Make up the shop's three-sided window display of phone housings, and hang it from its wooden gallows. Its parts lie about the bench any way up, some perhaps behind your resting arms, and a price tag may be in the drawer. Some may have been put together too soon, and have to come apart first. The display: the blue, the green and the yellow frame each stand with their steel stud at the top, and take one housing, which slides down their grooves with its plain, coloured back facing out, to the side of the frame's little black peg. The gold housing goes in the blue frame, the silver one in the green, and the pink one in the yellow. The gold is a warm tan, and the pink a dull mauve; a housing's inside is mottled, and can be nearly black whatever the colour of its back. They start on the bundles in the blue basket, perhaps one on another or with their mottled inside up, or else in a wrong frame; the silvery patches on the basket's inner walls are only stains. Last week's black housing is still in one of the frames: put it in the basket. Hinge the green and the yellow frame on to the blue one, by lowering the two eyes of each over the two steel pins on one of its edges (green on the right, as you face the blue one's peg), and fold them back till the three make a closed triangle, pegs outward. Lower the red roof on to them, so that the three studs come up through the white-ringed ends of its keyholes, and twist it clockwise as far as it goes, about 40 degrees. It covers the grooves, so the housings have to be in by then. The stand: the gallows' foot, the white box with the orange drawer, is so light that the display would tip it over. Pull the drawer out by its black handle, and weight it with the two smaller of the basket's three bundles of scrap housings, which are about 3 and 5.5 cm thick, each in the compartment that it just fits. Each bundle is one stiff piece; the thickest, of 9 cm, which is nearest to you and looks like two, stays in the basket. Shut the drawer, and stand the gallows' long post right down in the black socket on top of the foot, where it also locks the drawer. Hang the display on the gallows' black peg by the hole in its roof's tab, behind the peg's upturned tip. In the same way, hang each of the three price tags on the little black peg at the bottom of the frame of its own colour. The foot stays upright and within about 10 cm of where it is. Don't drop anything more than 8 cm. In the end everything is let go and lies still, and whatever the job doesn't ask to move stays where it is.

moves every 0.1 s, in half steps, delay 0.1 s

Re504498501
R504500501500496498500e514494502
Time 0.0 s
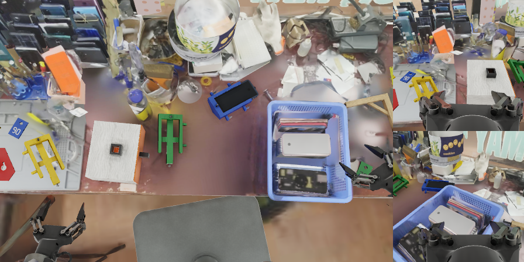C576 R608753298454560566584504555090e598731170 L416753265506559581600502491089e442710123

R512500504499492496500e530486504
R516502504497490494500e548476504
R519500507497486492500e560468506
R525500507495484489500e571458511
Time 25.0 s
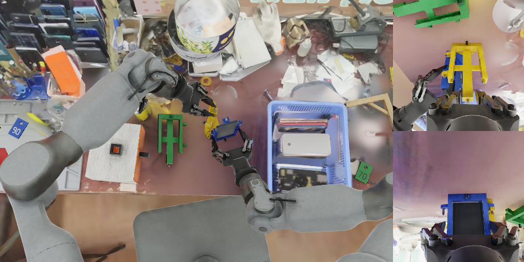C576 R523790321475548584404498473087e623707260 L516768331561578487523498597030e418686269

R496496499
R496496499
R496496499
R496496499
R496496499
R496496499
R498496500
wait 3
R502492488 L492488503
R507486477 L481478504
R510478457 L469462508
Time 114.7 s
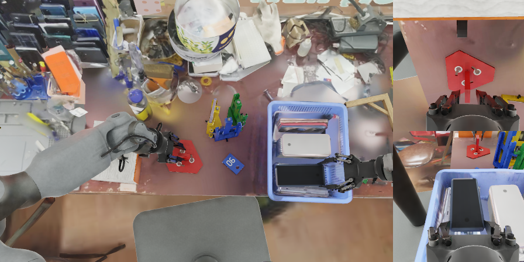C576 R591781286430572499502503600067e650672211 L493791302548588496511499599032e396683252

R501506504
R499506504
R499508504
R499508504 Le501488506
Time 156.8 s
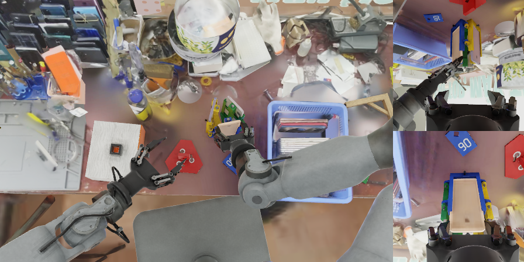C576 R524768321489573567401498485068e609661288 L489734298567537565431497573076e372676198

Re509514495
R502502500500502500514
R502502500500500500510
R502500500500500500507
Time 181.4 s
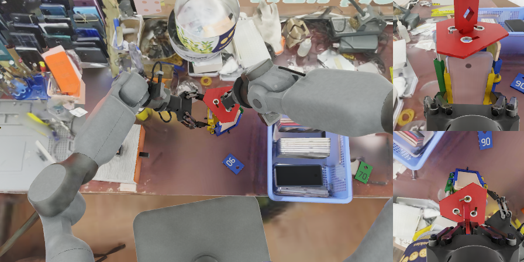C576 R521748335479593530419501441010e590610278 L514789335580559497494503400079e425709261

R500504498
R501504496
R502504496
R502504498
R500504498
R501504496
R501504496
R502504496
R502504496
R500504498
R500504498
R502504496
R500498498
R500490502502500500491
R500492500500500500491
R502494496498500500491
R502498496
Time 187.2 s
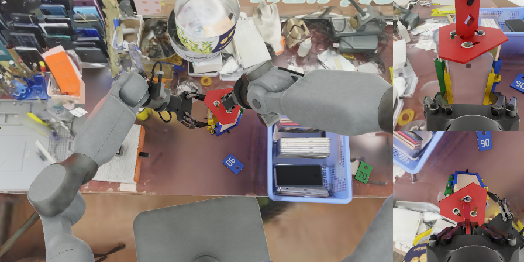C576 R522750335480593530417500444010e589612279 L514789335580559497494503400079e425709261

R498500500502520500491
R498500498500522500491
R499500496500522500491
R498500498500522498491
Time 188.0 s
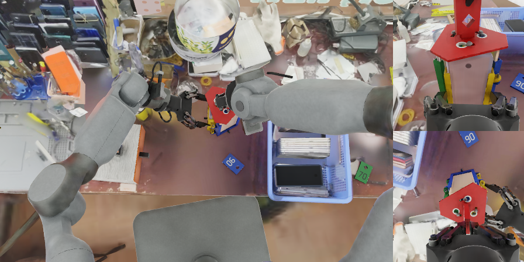C576 R521750335491593535403500475010e584611280 L514789335580559497494503400079e425709261

R498500498500530500491
R498500498500532498491
R498500500500532498491
R498500500500530500491
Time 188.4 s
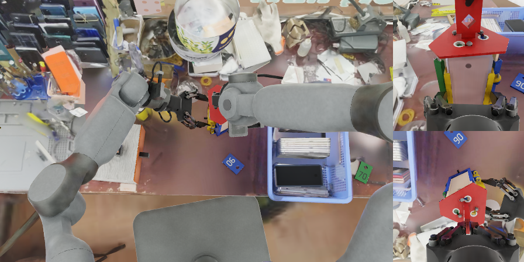C576 R521750335500593536400501498010e580612282 L514789335580559497494503400079e425709261

R498500500500530500491
R498500500500518500491
Re505510507
Re509510505
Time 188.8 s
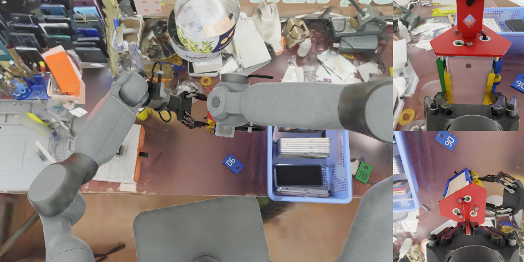C576 R521750335506593535401501514010e577613283 L514789335580559497494503400079e425709261

hold
hold
hold
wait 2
L502500500500500500514
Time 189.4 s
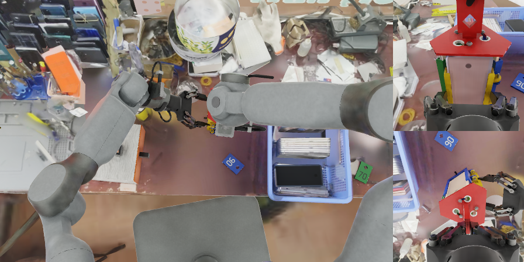C576 R521750335506593535401501515010e578614284 L514789335580559497494503400079e425709261

L502500500500500500512
L502500500500500500510
hold
hold
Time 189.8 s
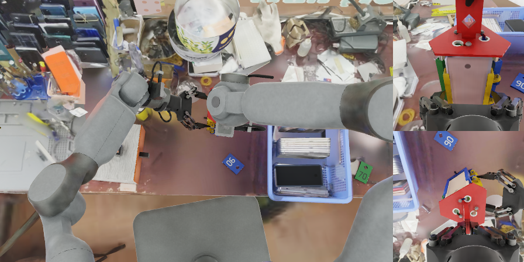C576 R521750335506593535401501515010e578614284 L514789335580559497494503400089e425709261

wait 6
L474484499
L448468495
L442464499
L447464491502500502467
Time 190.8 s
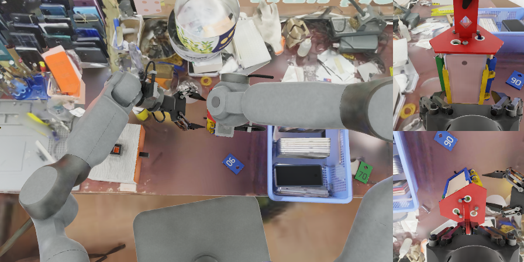C576 R521750335506593535401500515010e579614284 L507786334580560497494502400089e420708259

L446464481501502506467
L446468483501502508477
R500494500500502500491 L446472479501502508494
R498490500500504500491e510504501 L443478470501504508500
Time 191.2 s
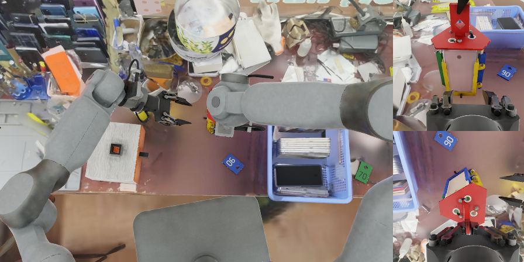C576 R521750335506593535401500515010e579614284 L496780331577564497494502400057e410704255

R498488500500506500491e510504501 L441480472501504508500e456490468
R494490499500514500491 L443480472501502508500e458490466
R494492501502520500491 L443478470501500506500
R490492503502518500491 L443486470501502506500
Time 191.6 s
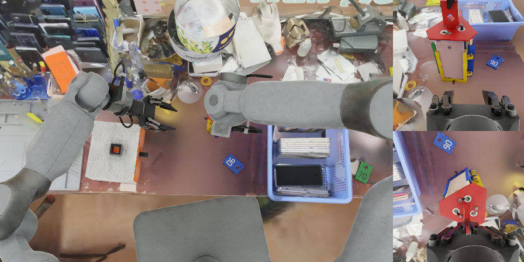C576 R521750334509594534403501523010e579615285 L484776325573568495492502400057e401700249

R490494501502518500491 L443484472503502508500
R490492501502520500491 L439482472503502508500
R490494501502520500491e494516511 L441484472501502508500
R490494503502520500491e494518511 L441488472501502508500
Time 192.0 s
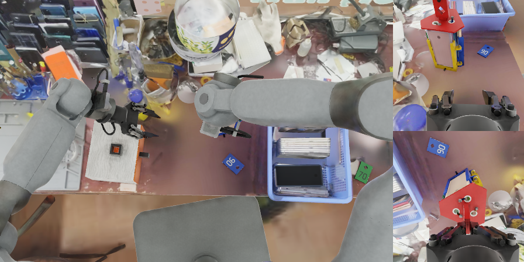C576 R520750333514593533407501537010e576617286 L471774320569573496491502400057e393696242

R488494500502520502491 L439486470501502508500
R490492501502520500491 L439488472501502508500
R490494501502520500491 L439490472501502508500
R488496500502518500491 L439492470501502508500
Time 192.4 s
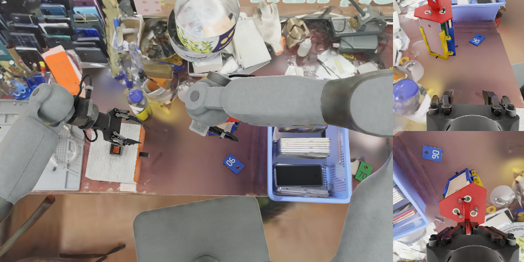C576 R519750333519593531414501551010e574619288 L459772314564577495490502401057e387692235

R490496501502516500491 L443494472501502508500
R492494503502510500491e497512508 L468496484
R494496503e503510506 L475496487501502504500
R494500503 L472498484
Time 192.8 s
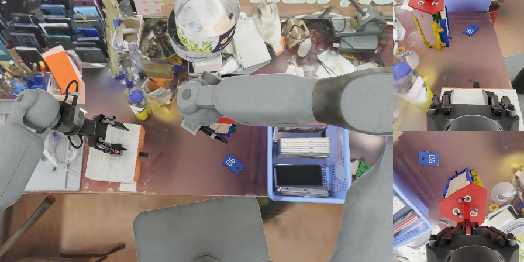C576 R518750332522593529419501559010e572621290 L449772309560580495489502401057e383689230

R498500504 L468496486501500504500
L475498489e489480491
R498500502 L483498492e492480497
L483498494500502502500
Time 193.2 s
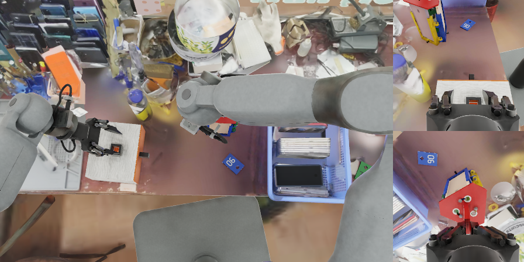C576 R518750333522593529419501559010e572622290 L444772307558581495489502401057e381687228

L485498494
L486498496
R498500502 L486498496
L487498494500500502500
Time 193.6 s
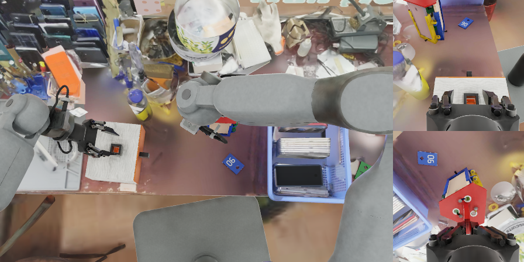C576 R518750333522593529419500559010e572622290 L442771306558582494488502401057e380685227

R498502502 L485498494
L490498497e494482499
L496498499e496484501
hold
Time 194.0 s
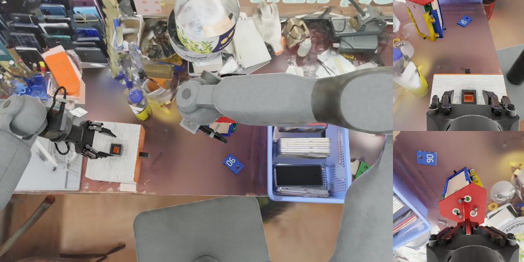C576 R518750333522593530420500559010e572622290 L440771305557582494488501401057e380684226

R498502498500500500523
R498502498500500500523
R501500496498500500518
R500498498500500500505
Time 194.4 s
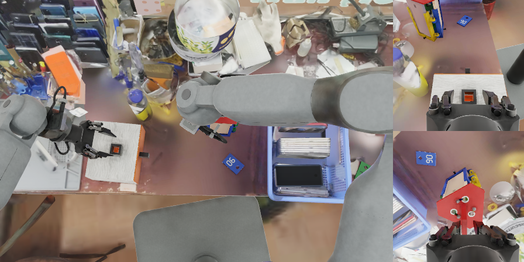C576 R518751333522593530419500559029e572622290 L440771305557582494488501401057e380683227

hold
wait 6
R502466498
R501436494
R475440489496510512500
